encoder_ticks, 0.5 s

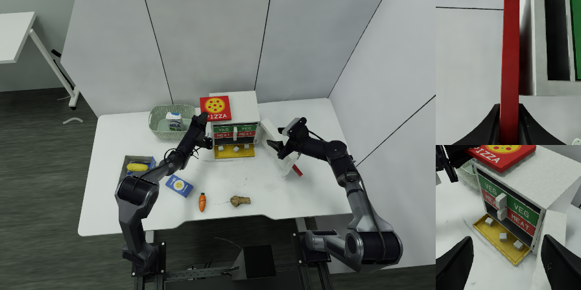R joints -3 72 -52 60 45 -80, 336 -184 279, 61 60 -51, 70 -72 0, 59. L joints -27 111 -59 5 -46 87, 486 61 218, 88 -48 -3, -3 2 -100, 12. Camera -99 32 1038, 48 -1 -88, -7 -100 -2
2011,2865,1456,2730,2565,1136,59,1742,3317,1380,2102,1525,3034,12

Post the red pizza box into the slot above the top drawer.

2011,2865,1456,2730,2565,1135,60,1564,3060,1555,2001,1701,3013,0
